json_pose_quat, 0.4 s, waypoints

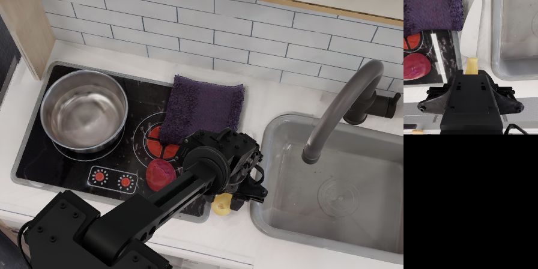R 259 -96 35, -4 3 -100, -5 -100 -3, 26. Camera 5 -131 848, 38 10 -92, 25 -97 0
{"arm": {"position": [0.259, -0.096, 0.035], "rotation": [0.013, -0.999, 0.024, 0.020], "gripper": 0.026}}

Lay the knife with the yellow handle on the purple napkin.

{"arm": {"position": [0.267, -0.096, 0.049], "rotation": [0.006, -1.000, 0.023, 0.006], "gripper": 0.000}}
